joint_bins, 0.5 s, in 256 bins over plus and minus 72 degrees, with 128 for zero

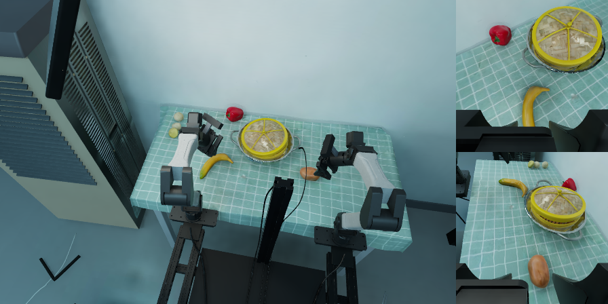R joints 3 68 49 -45 -44 -66, 247 -192 146, 27 72 -65, 96 -24 13, 74. L joints 6 64 48 -40 23 31, 259 278 142, 54 -34 -77, -53 -85 0, 55. Camera -490 57 1155, 59 11 -80, 17 -99 -1

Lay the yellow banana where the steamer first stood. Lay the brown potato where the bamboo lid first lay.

128 128 128 128 128 127 254 128 128 128 128 128 128 189
